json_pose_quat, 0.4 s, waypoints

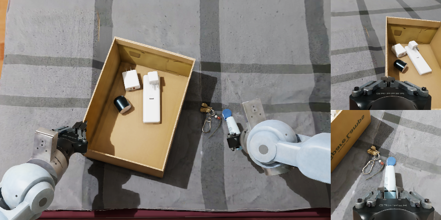R 450 -144 44, 32 9 -94, 28 -96 1, 26. L 468 234 107, 67 -23 -71, -29 -96 3, 3. Camera 115 40 1234, 32 0 -95, -1 -100 0
{"right": {"position": [0.450, -0.144, 0.044], "rotation": [0.020, -0.976, -0.140, -0.165], "gripper": 0.026}, "left": {"position": [0.468, 0.234, 0.107], "rotation": [0.072, 0.914, -0.130, 0.377], "gripper": 0.003}}

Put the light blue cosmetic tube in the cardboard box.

{"right": {"position": [0.452, -0.115, 0.095], "rotation": [0.026, -0.973, -0.152, -0.172], "gripper": 0.012}, "left": {"gripper": 0.000}}
